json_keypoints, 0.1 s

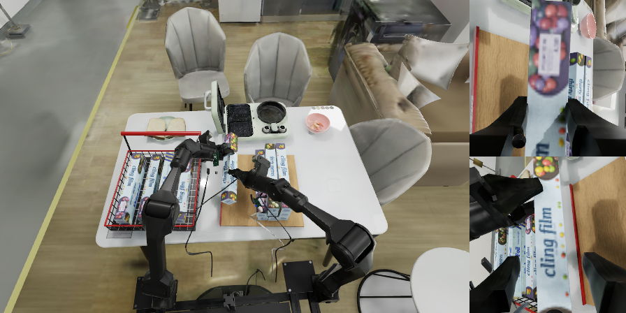R 360 6 225, 58 56 -59, -4 -71 -71, 68. L 482 51 197, 31 -68 -67, -4 -71 70, 36. Camera -118 30 1055, 57 -1 -82, -4 -100 -1
{"right": {"points": [290.7, -60.7, 296.2, 361.8, 37.5, 255.9, 358.3, -24.7, 193.9]}, "left": {"points": [444.8, 132.4, 277.0, 481.0, 31.0, 216.9, 483.5, 71.1, 177.3]}}

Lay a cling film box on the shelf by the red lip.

{"right": {"points": [293.2, -58.5, 292.3, 364.3, 39.6, 251.9, 360.8, -22.7, 189.9]}, "left": {"points": [444.6, 132.4, 276.9, 481.0, 36.1, 211.7, 482.8, 65.8, 182.3]}}
